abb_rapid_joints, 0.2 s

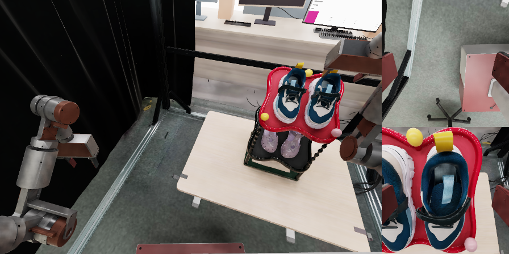R joints 164 -74 -85 -97 -6 132 -1, 590 -496 518, 58 -24 -78, -36 -93 2, 84. L joints -115 -87 105 -108 -11 133 -19, 465 423 198, -3 2 -100, -2 -100 -2, 84. Torso joints 0. Base. Camera 60 -2 830, 69 -1 -72, -1 -100 0
T_ROB_R: MoveAbsJ [163.6,-74.2,-85.1,-96.8,-5.6,132.1,-0.9], vmax, fine, tool0;
T_ROB_R: g_MoveTo 84.0;
T_ROB_L: MoveAbsJ [-115.4,-87.3,105.2,-107.8,-11.3,132.9,-18.9], vmax, fine, tool0;
T_ROB_L: g_MoveTo 84.0;
Set_torso [0.1];
Set_base [0.0,0.0,0.0];

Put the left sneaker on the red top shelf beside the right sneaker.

Stop;
